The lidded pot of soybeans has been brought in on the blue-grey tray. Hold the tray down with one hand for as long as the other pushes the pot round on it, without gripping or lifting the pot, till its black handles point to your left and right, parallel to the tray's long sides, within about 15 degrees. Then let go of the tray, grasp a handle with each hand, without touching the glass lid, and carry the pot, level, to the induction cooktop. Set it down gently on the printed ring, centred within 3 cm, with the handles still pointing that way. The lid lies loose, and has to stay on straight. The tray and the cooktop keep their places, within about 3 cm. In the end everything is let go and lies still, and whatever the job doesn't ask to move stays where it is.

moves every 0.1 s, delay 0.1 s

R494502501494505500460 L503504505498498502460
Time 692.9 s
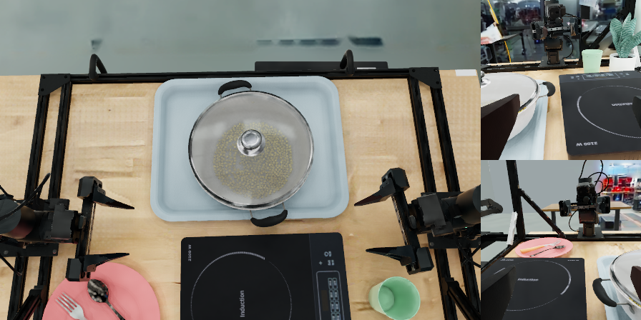C572 R553696282401499485485505599080 L450701282600504496496505400080

R487504502488511499460 L505507509497495504460
R484505504485514499460 L508511513495494507460
R484505504486514499460 L509513515495493508460
R484505503486513500465 L510513517494492508464
R485505503486513500482 L509514516494492508480
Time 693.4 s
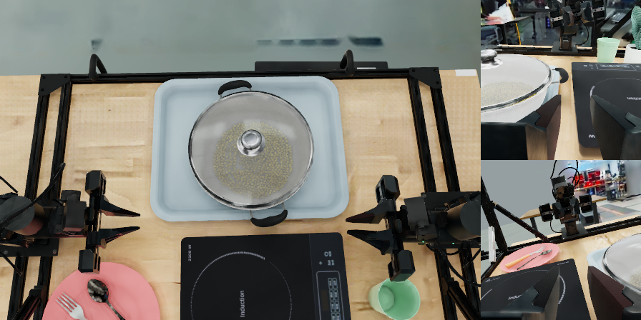C572 R547698283400500504504525597010 L453705287599513504505498400011

R485505504485514499500 L509513517494492508500
R484506503485514499500 L510514516494492508500
R484505503485513499500 L510513516494492508500
R484505503486513500500 L509513515494493508500
R485505503486513499500 L509514516494492509500
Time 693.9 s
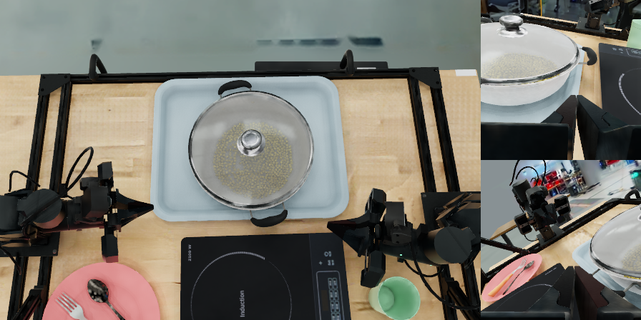C572 R538701284404507526527547584000 L457712296595528516520489403000

R485505503486514499500 L509514517494492509500
R485506503485514499500 L509514516494492508500
R485506503485513500500 L509514516494492508500
R485506502486513499500 L510514515494493508500
R484506503486513499500 L509514517494492508500
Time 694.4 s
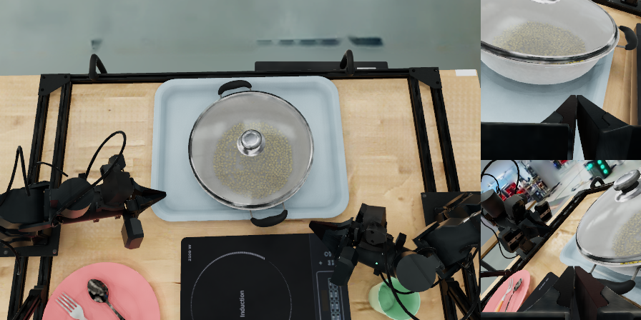C572 R531703285413518545545565561000 L461720304586544525536482408000

R485505503485513499500 L509514517494492508500
R485506502485513499500 L509513516494492508500
R485506502486514499500 L508515514494492509500
R485506502486514499500 L507516512494492509500
R485507503486513499500 L504519508494492509500
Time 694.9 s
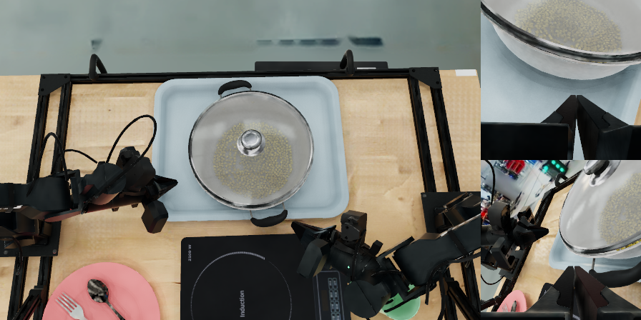C572 R523706286426533558558576531000 L466727311575559531551479416000

R485506502485513499500 L502521505494492508500
R485506502485513499500 L500523502494492508500
R485506502485513499500 L499523501494492508500
R485507502485513499500 L499522500496495505500
R485506501486513499500 L499520500498498503500
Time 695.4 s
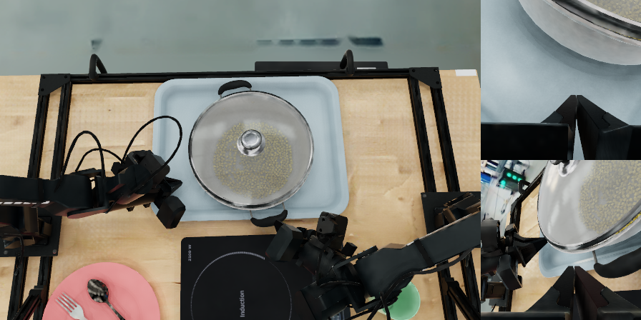C572 R515709287441550563563578497000 L466737313562571533564478427000

R486506501486513499500 L500516500
R486507502485513499500 L499514500
R486508502485513499500 L499510500
R487508501485514499500 L499507500
R490509501485514499500 L500505500
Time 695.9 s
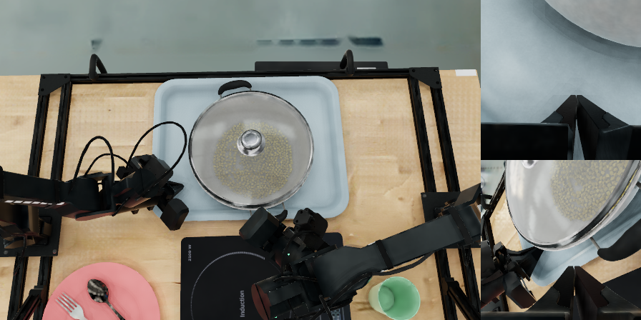C572 R508712287457567561560571464000 L466744313560572533565478428000

R492511500485513499500 L500505500
R494513500486512499500 L499505500
R496512500488511499500 L499504501
R497509500491509499500 L499504500
R499508500493506499500 L499503500
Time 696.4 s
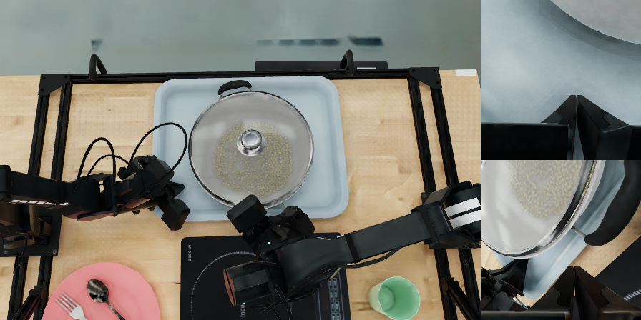C572 R505717287471581552550559436000 L466745313561572533565478428000

R500507500495505500500 L499504500
R500507500495504500500 L498504500
R499506500495504500500 L497505499
R500506500495504499500 L497505499
R501506500495504499500 L497506499
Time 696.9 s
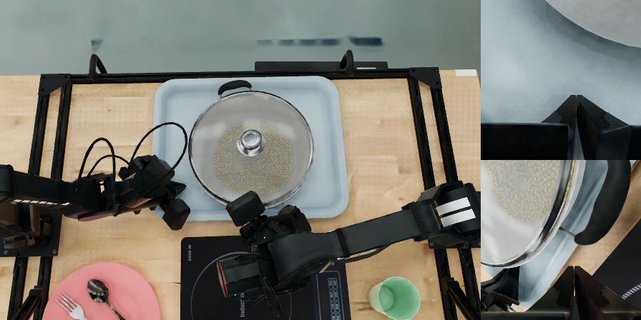C572 R505720287476585546545552428000 L467745314562571533565477427000

R500504500497503500500 L497505499
R500502500 L497504500
L496505500
L496505500
L496505499
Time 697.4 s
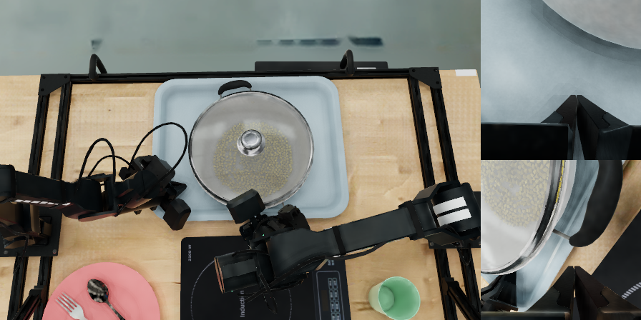C572 R505721287477587544542550424000 L467745314562571534565477427000

L496505499
L495505499
L496505500
L495505499
L496505499
L496505500
L496505500
L496505499
L496505499
R496505502 L496505499
R492508505 L496505500
R488514508500501500500 L496505500
R487517510 L496505499
R491519511 L495505499
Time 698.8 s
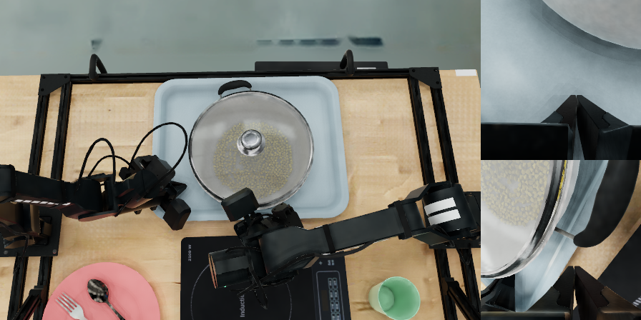C572 R501726289478587545542550424000 L467745314562571534565477427000

R495519510 L496505499
R504511506 L496505499
R511506504 L496505500
R517501502500495500500 L496505500
R519500500500490500500 L496505499
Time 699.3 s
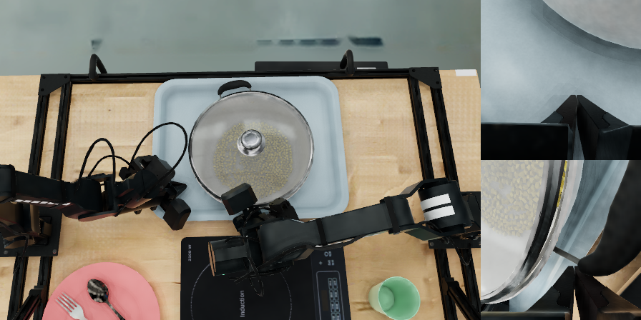C572 R502732293477587544542550424000 L467745314562571534565477427000

R526501500500485499500 L496504499
R530500500500482499500 L496505499
R533501503500481499500 L496505500
R534501506500480500500 L496504500
R534500508500480500500 L496505499
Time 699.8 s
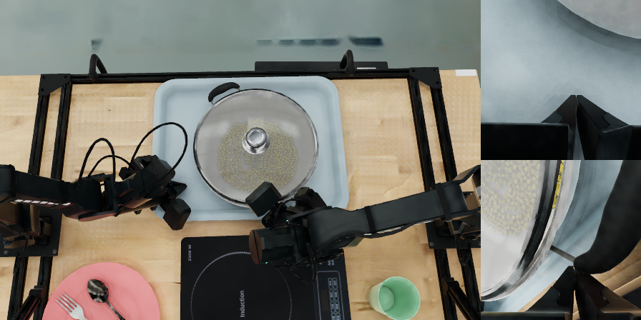C572 R516731294467587536562549438000 L467745314562571534565477427000

R535500510500480500500 L496505499
R533500513500482500500 L496504499
R532500515500483500500 L496505500
R532501518500485499500 L496505500
R531501520500485500500 L496504499
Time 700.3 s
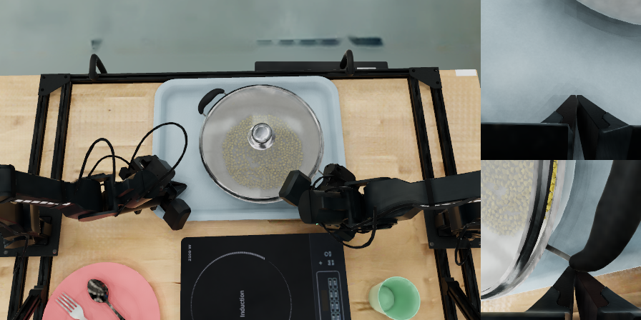C572 R534731302457588521579548462000 L467745314562570534565477427000

R528500523500485500500 L496505499
R526500524500485500500 L496505499
R525500526500486500500 L496504500
R524501526500486500500 L496505500
R521500528500485500500 L496505499
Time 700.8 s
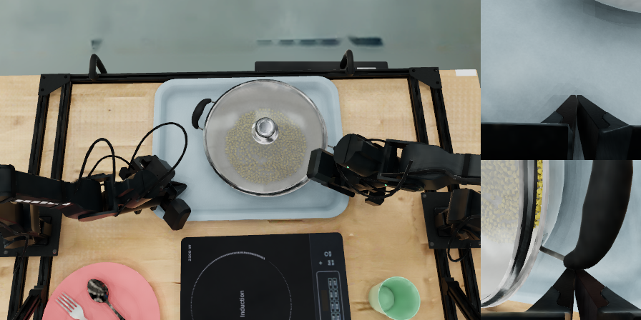C572 R545731313453588510585548480000 L467745314562570534565477427000

R519500529500485500500 L496504499
R514499528501487500500 L496504499
R511500527501489500500 L496505499
R508500521500491500500 L497504499
R506499517500493500500 L496504500
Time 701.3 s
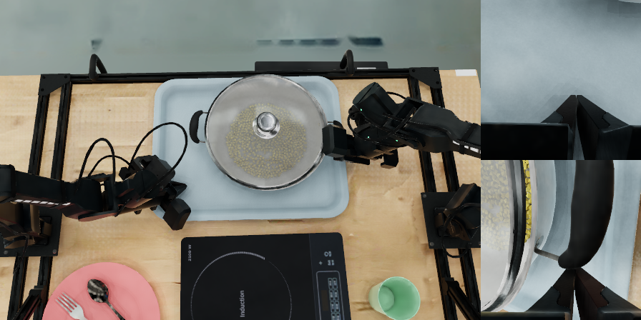C572 R553731327452588499588548500000 L467745314562570534565477427000

R503500507500496500500 L496505499
R501500502 L497504499
R505491497 L497504499
R510482495 L496505500
R514475498 L496505500
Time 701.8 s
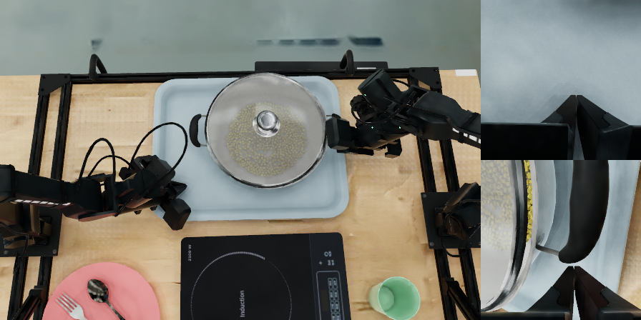C572 R556727329452588497588548503000 L467745314562571534565477427000

R515473500 L496505499
R509483501 L496504499
R503494500 L496505499
L495505499
L496505500
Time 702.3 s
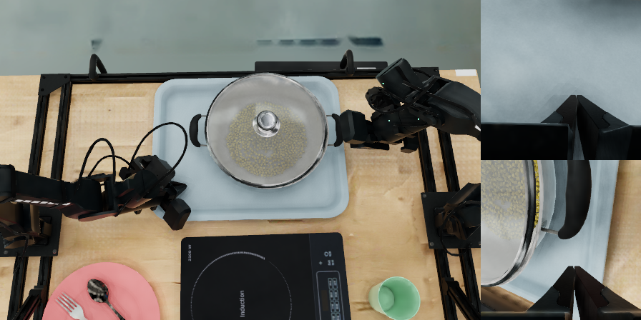C572 R559721329452587497587548504000 L467745314562570534565477427000

L496505500
L497504499
L496505499
L496505499
L496504500
L495505499
L496505499
L496505499
L496504500
R499500503499499499500 L496493500
R500499505498499499500 L496481500498499502500
R500498507497500498500 L498471504492495501500
R500499508497500498500 L499468508487491500500
R500499510497499498500 L498469510484489501500
R501500510496499497500 L498469510484490501500
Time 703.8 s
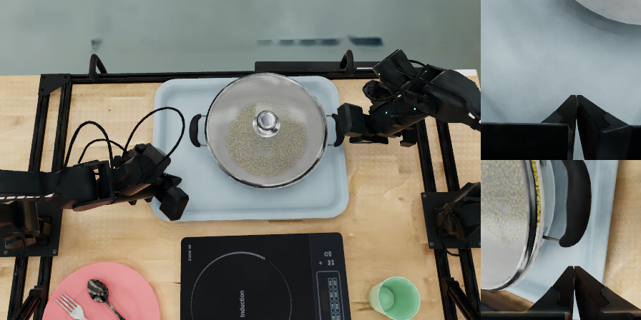C572 R559720332454589493589546502000 L465735315557577529572471437000

R501500510495499497533 L498472512484489502533
R500500509496499497533 L499475514484489501533
R500500509496499497525 L501480518484489501525
R500500510496499497506 L502486520484490501506
R501501511496499497500 L505491523484490501500
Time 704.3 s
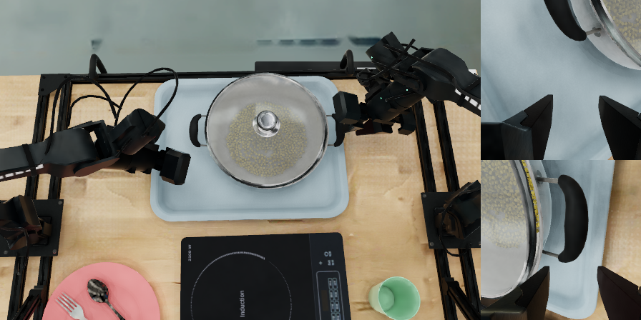C572 R559720338460590485591541500033 L466721324551584516583456465032

R501501511496499497500 L506496526484490501500
R500502508496499498500 L506501526486491501500
R500501506497499498500 L506503522488492501500
R500501505 L505503517491494501500
R500501503 L503502512493496501500
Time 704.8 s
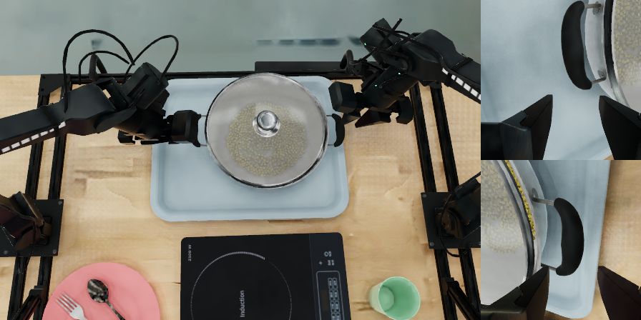C572 R559720342463591480593538499033 L468721335549587506587452487032

R501501502499500499500 L503501510495497501500
R501501502 L502502509496497501500
R500501502 L502502507496497500500
L501501506496498500500
R500500502 L501501505497499500500
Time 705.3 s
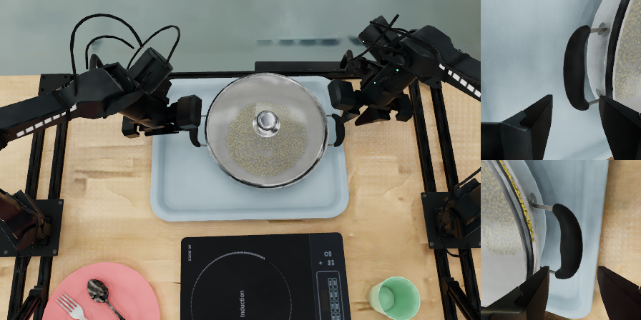C572 R559721343464591479593537499033 L469722340548588501588452496032

R500500502499500499500 L501501504497499500500
L502501505498498500500
R500501501 L502501505498498500500
L501501504498499501500
L500501502
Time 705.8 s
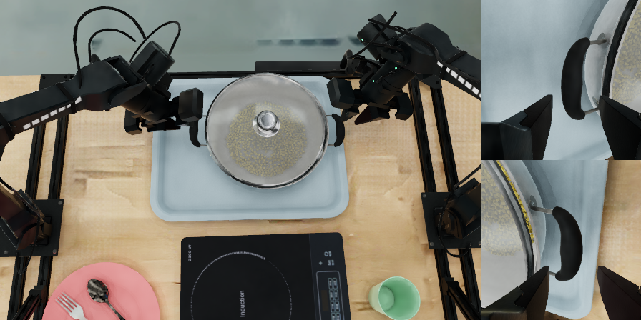C572 R559721343465591478593536499033 L470722342548588499588452501032

hold
hold
hold
R498508498 L503508498
R495515495 L507514496
R496513496 L505512497
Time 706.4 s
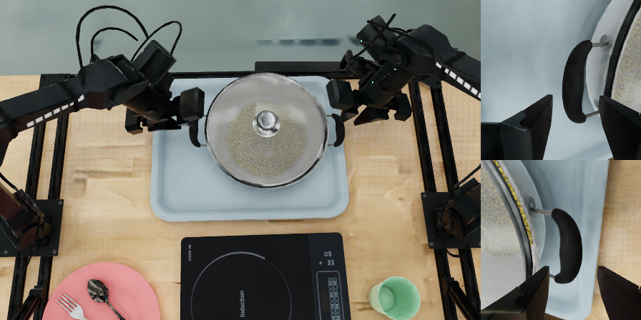C572 R558724343465591478593536499033 L471725342548588498588452500032

R496511497 L504510498
R497511498 L505510500
R496511497 L505510500
R497508498 L504508500
R498507498 L502507499
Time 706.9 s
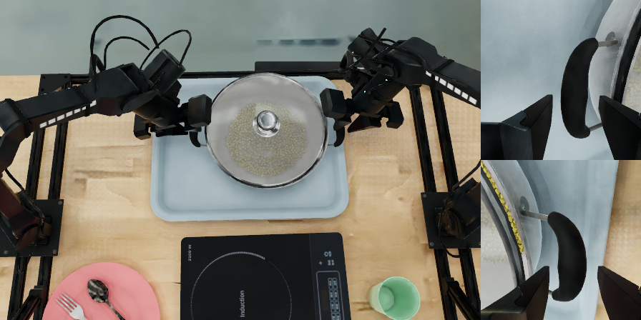C572 R556728341465591478593536499033 L474729341548588498588452500032

R498505499 L502506500
R498505499 L502505500
R498505499 L502504500
R498505499 L502504500
R499503499 L501504500
